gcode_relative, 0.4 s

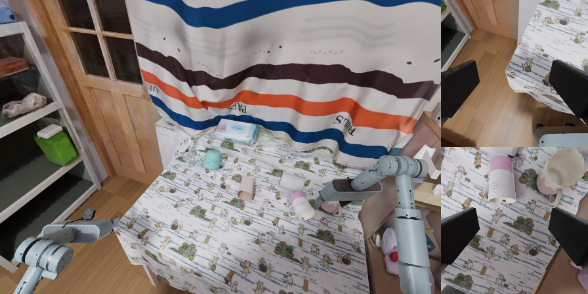R 587 -447 189, 30 1 -95, 2 -100 0, 88. L 544 396 147, 66 -1 -75, -2 -100 -1, 88. Base. Camera 121 -1 851, 77 -4 -64, -3 -100 3

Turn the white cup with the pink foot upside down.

M100 (base) 20.0 -4.6 1.2
